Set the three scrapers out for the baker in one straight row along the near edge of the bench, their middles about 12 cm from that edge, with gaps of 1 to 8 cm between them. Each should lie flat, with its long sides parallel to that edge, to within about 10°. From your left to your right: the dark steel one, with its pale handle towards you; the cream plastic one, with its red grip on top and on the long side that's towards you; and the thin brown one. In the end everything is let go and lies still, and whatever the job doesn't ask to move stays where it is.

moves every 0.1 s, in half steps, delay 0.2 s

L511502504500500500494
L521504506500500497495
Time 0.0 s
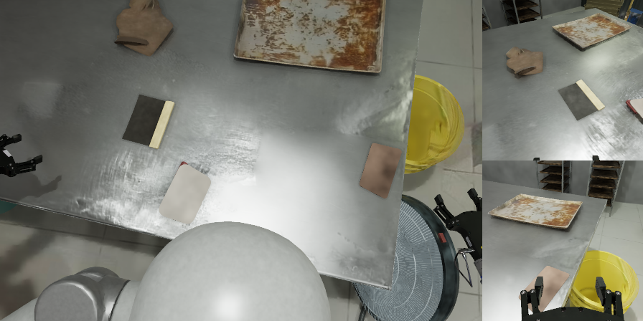C574 R621703289484528595599499517070e576722184 L380704316554559560574499433070e375668204

L545508511500500494500
L560510516501500492500
L587514522501500489500
L602518527499500487500e505538506
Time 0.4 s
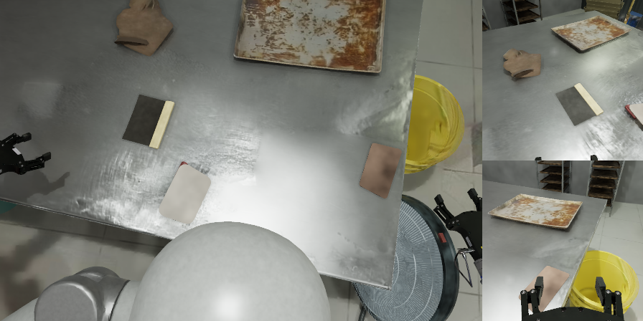C574 R621703289484528595599499517070e576722184 L386705318556558560575497434065e375670204

L617520530501502486500e503540513
L621516534502500485500
L624520532501502486500
L624520532501504486500
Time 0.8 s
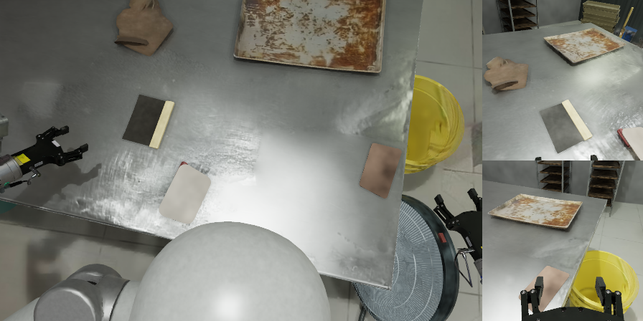C574 R621703289484528595599499517070e576722184 L407709324560552561575490435065e375676206

L626520530501502483500
L626520530500502484500
L627520532501504486500
L627518532501504486500
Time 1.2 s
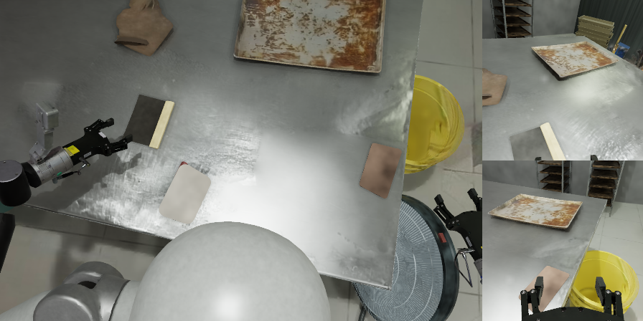C574 R621703289484528595599499517070e576722184 L429713331564546562574483435065e374680213

L626518530500504484500
L626518530501504486500
L612522524498504489500
L598520517493506493500
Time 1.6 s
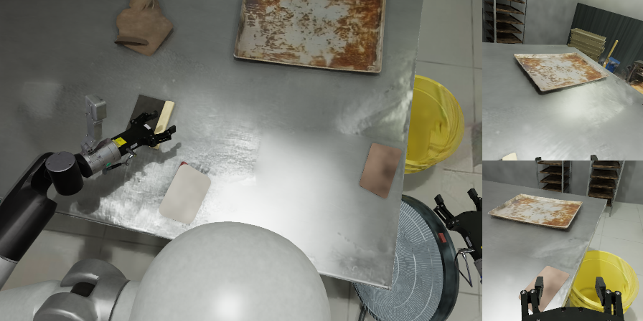C574 R621703289484528595599499517070e576722184 L457718338570537561571474435065e371682231

L568516504486510496500
L547510493480512496500
L511514474472514501500
L488518457464516505500
